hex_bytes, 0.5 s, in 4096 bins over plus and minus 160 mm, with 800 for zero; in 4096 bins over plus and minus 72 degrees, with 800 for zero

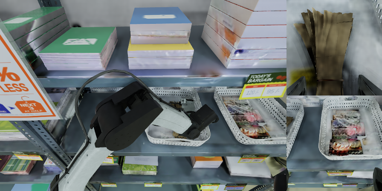R 431 328 186, -1 54 84, 100 4 -1, 98. L 173 535 425, 5 61 79, 100 3 -9, 59. Camera 557, -1 67 74, 100 2 0

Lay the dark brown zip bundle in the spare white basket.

8008008008008008000008147FE7F380180E800633
